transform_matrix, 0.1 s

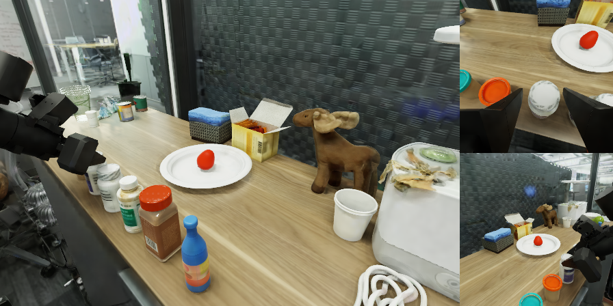R 379 141 82, 75 18 -64, 23 -97 -1, 55. Camera 252 -370 308, 65 62 -45, 69 -72 -1
matrix: 0.626 0.227 0.746 0.379 0.142 -0.974 0.178 0.141 0.767 -0.006 -0.642 0.082; gripper: 0.055

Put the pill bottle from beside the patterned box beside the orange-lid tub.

matrix: 0.625 0.231 0.746 0.368 0.147 -0.973 0.179 0.138 0.767 -0.003 -0.642 0.101
